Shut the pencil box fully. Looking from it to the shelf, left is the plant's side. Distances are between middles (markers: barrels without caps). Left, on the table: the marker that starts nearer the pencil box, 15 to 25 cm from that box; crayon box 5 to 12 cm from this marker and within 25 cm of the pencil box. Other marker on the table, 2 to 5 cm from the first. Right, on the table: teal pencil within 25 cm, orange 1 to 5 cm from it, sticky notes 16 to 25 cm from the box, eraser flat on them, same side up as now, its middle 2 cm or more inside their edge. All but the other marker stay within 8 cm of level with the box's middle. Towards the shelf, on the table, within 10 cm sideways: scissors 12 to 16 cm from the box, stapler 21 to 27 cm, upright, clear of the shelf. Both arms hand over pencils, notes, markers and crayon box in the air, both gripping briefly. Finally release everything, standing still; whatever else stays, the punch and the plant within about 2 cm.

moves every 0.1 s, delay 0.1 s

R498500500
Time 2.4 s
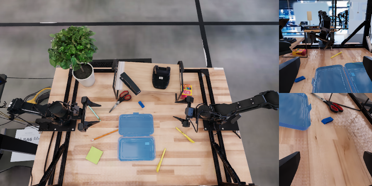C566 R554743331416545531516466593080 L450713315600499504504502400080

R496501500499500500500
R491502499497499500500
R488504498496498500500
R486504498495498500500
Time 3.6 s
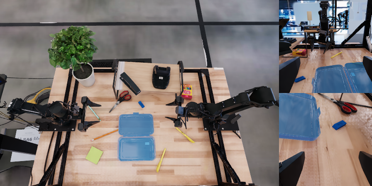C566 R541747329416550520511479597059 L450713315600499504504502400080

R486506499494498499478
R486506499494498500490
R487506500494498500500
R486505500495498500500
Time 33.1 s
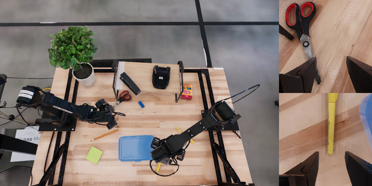C566 R540758273501600502408500538032 L462754333546576546554517418037

L499500507497496498500
L499500508498495498500
L498501509498494498500
L498501509498495498500
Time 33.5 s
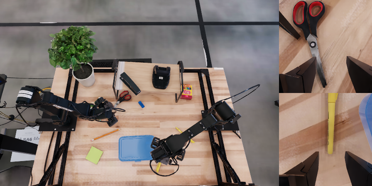C566 R540757273501600502408500538032 L462754335545576546559513420037

L499501508497496498500
L498501506498496499500
L498501506498496499500
L499500504
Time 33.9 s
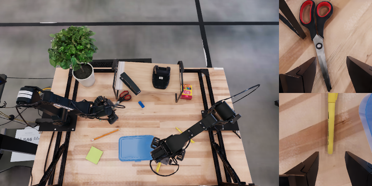C566 R540757273501600502408500538032 L461754338544576547564510424037

L499501504499498499500
L499500504499498499500
L499500504499498499500
L499501504499498499500
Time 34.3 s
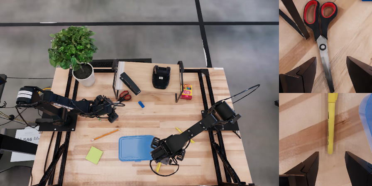C566 R540757273501600502408500538032 L461755340544577547567508426037

L500501503499498499500
L499501503498498499500
L499501504499497499500
L499501504499497499500
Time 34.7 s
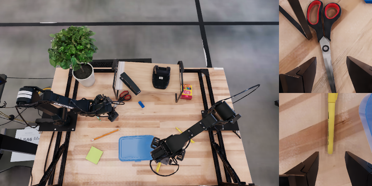C566 R540757273501600502408500538032 L461755341543577547569505428037

L499500503
L499500503499498500500
L499500503499498500500
L499501504499498499500
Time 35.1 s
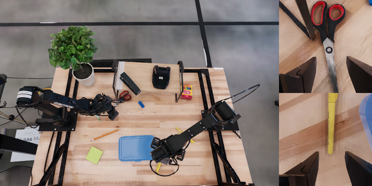C566 R540757273501600502408500538032 L460755343543577548571504430037

L500500503499498499500
hold
hold
hold
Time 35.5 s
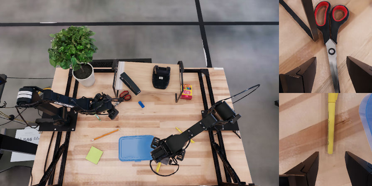C566 R540757273501600502408500538032 L460755344542577548573503432037

hold
R500502499 L501502501
R500503499 L502503502
R500508500499501500500 L505506504
R500513500 L507509506
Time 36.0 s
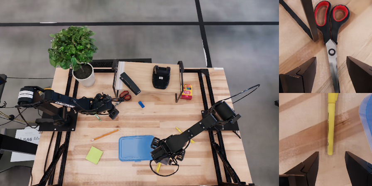C566 R540758273501600501408500538032 L461756345542577548573503432037

R500514499 L508511507499500499500
R500513499 L507510506
R500512499500501500500 L507508505
R500510500 L506508505
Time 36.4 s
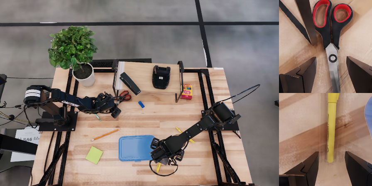C566 R540763273500600501408500539032 L463760347542577548573502432037

R501506499 L505508505
R500504500 L504506504
R500503501 L503504503
R501502500 L503504502
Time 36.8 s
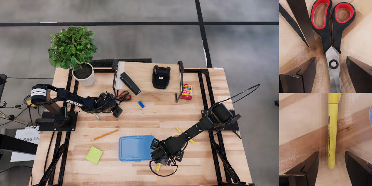C566 R540765273500600501408500539032 L465763349542577548573502432037

L503503502
L502501501
R500501500500500500469 L500501500
R500501501500500500469
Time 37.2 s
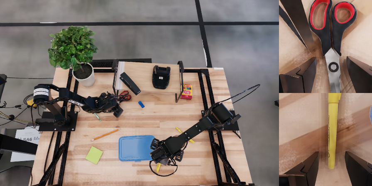C566 R540766273500600501408500539026 L466764349542577548573502432037

R500500500500500500481
R501501500500500500493
R499500499500500501494
R500500501500500500494
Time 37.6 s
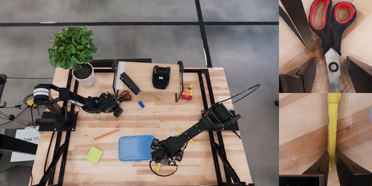C566 R540766273500600501408499539008 L466764349542577548573501432037

L500500500500500501469
L500499500500500500469
L500500500500500500481
L500501500500500500489
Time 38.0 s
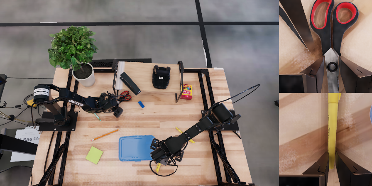C566 R540766273500600501408499539008 L466764349542577547573502432018

L500500500500500500489
L500500500500500500489
R501499499
R501497499
R500496500 L500499500
R500494500 L500498500
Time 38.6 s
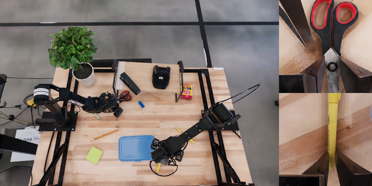C566 R540765273500600501408500539008 L466764349542577547573502432018

R499493499 L500498500
R499495500 L501498500
R499494500 L501494500
R498492500 L500491501
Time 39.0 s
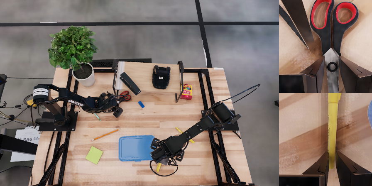C566 R540764273500600501408500539008 L466763349542577547573502432018

R499493500 L501492501
R499496500 L501494500
R500497499 L501494501
R499496499 L501494500
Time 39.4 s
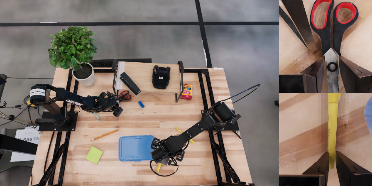C566 R540762273500600501408500539008 L466761349542577547573502432018

R499497500 L501496500
R499498500 L501496501
L501496500
L501496501
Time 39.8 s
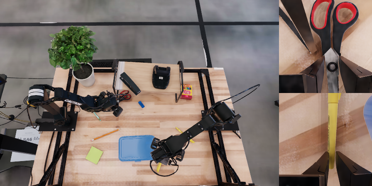C566 R540761273500600501408500539008 L466760349542577547573502432018

L501498501
L502498501
L501498500
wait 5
R500498500501500501494 L501500498500501500490
R500496500501500502494 L503500497500502500490
R498491500502499505494 L505500492500506501490
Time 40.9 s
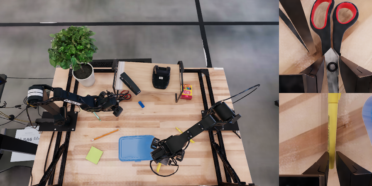C566 R540761273499600501408499539008 L466759349543577547573502432018

R497487500502499507494 L508500489500509500490
R496486501503499508494 L509501487500510500490
R496487502503500508494 L509500487500509500490
R497489501503500507494 L506501490500507501490
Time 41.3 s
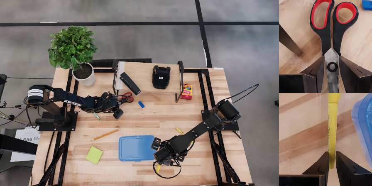C566 R538756273490599504408489538008 L469759345548577542565502424018

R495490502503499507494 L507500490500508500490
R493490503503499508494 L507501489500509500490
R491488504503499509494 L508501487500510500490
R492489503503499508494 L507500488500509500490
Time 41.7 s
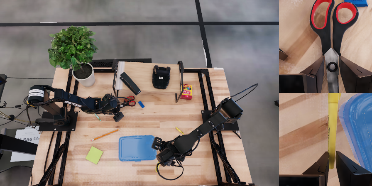C566 R536751274479597508410478537004 L472759341552577536555502417018

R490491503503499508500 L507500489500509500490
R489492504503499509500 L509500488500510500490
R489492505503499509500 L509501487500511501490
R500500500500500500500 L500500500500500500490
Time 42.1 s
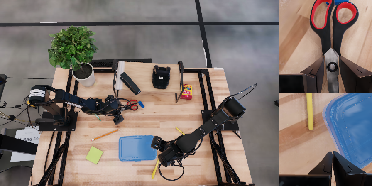C566 R532747275467594511413465534000 L475759336556577529544502410018

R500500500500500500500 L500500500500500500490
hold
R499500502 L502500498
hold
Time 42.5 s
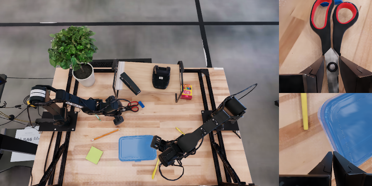C566 R531747275465593512413463534000 L476759335557577527541502409018

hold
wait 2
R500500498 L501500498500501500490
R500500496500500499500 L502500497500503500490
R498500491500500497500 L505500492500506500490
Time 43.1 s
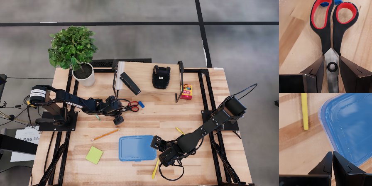C566 R531747275466593511413464533000 L476759335557578527541502409018

R498500488500501495500 L508499489500509500490
R498501485500501495500 L509500487500510500490
R499501488500501496500 L508500490500508500490
R499500489500500497500 L508500490500508500490
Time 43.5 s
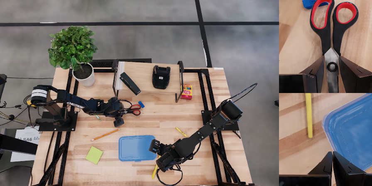C566 R530747270471595512411469534000 L479759331560578520531502405018

R498500487499500496500 L509500490500509500490
R498500486499501496526 L509501489500510500490
R499500486500501496526 L509500488500510500490
R499501486500501495520 L509500488500509500490
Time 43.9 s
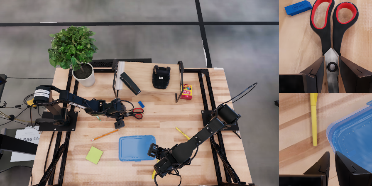C566 R530747265476596511410473535014 L482759327562578513519502402018

R498502486500500495500 L510500488500510500490
R498503486500500495500 L510502488501510500490
R498503487500500496500 L510501489500509499490
R498505489500501496500 L508501489500509500490
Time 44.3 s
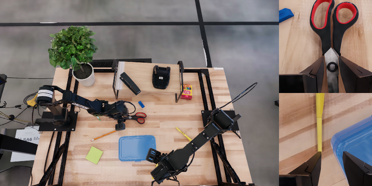C566 R529748259482598512409479535026 L486759323563578505506502400018

R498506490500501496500 L507500491500508500490
R498506491500501496500 L507501490500508500490
R499505493500500497500 L506501492500506500490
R499506494500500497500 L506500493500506500490
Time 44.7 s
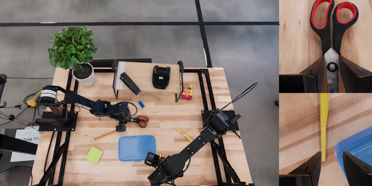C566 R528750256487598512408484536026 L489760320563578499496502400018

R499507495500501497500 L505500493500506500490
R499507496500500497500 L505501493500506500490
R499506496 L504501494500505500490
R498505497500500498500 L504501495500504500490
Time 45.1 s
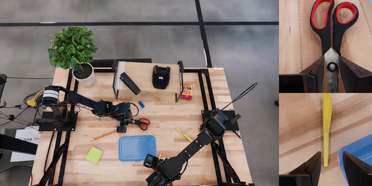C566 R528752254491599512408487536026 L491760317563577494488502401018

R499504497 L503500495500504500490
R500505497500500498500 L503501496
R500505498 L502502497500502500490
R498504498500501499500 L502503497
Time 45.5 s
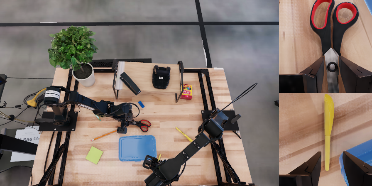C566 R528754253493599512407489536026 L493760315562578491483502401018

R499504499500500498500 L502503498500502500490
R499504499 L501502498
R500504499 L501502498500502500490
R500504499 L501503499
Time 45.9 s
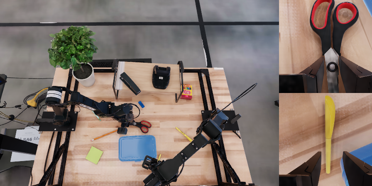C566 R527756252495599512407491537026 L493761315562578490482501402018

R500504499500500499500 L501504499
R500503499 L500504499
R499503499 L500504499
L499504499
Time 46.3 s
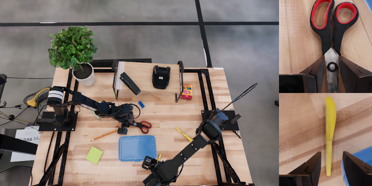C566 R527757252496599512407492537026 L494763315562578489481502402018

L500503500
L500503500
hold
hold
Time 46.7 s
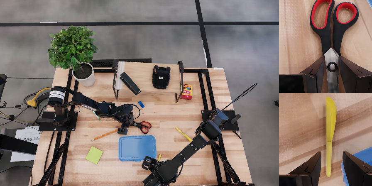C566 R527757252496599512407492537026 L494764315562578489481502402018

L500500499500500500520
L499501499500500500519
L500500500500500500516
hold
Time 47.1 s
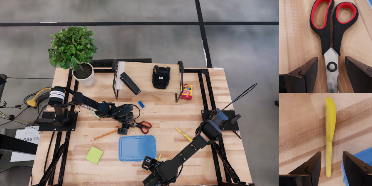C566 R527757252496599512407492537026 L494764315562577489481502402035

hold
hold
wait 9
R500502501 L498498500
R500504500500500499500 L497497500
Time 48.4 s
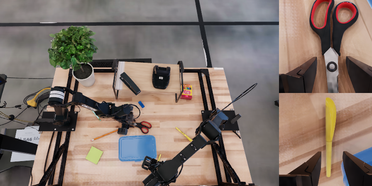C566 R527757252496599512407492537026 L493764315562578489481502402036

R500507499 L494493501
R500510499 L492490502
R501512499 L490488501
R501511500500500499500 L491491502
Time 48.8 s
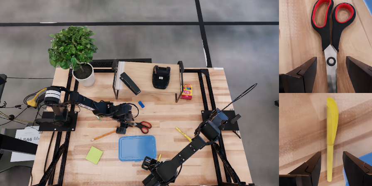C566 R527760252497599512407492537026 L491761315562578489481502402036

R500510500 L493491498503502500500
R500511500 L495490497504503499500
R500508500 L496489493506504498500
R500507501 L499489493508505497500
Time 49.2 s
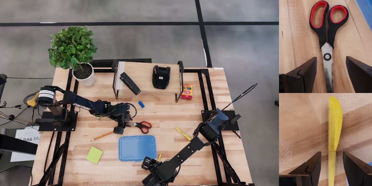C566 R527765252497599512407493537026 L489757314563577490478505403036

R500505501 L500490491509505497500
R500503500 L499490490509506497500
R501502500 L500489490509506496500
L500489490508506496500
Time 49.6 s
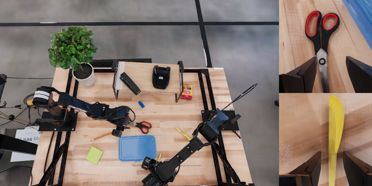C566 R527766252497599512407493537026 L488752310565576494471518406036

R501501500501500500474 L499490490509505497500
R501502500501500499474 L500491490509505497500
R501501499500500499486 L500491489509506496500
R500501501500500500492 L500491489509507496500
